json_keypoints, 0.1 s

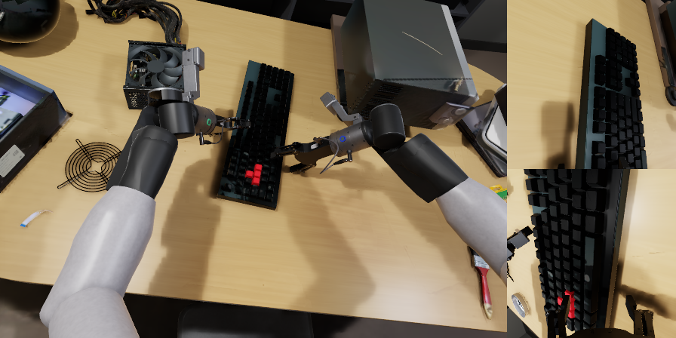R 495 -28 42, 6 62 -78, -16 -77 -62, 70. L 585 103 49, 39 -53 -75, -10 -84 54, 69. Camera 135 205 726, 44 -19 -88, -7 -98 18
{"right": {"points": [488.2, -102.4, 136.0, 502.4, 6.5, 69.9, 488.2, -63.1, 14.0]}, "left": {"points": [539.1, 167.0, 139.6, 580.9, 65.6, 73.5, 590.0, 140.3, 25.2]}}

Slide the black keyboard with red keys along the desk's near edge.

{"right": {"points": [496.6, -93.1, 134.4, 512.3, 15.5, 68.2, 497.1, -53.9, 12.3]}, "left": {"points": [549.6, 153.8, 130.9, 590.3, 52.0, 64.4, 600.7, 127.8, 16.2]}}
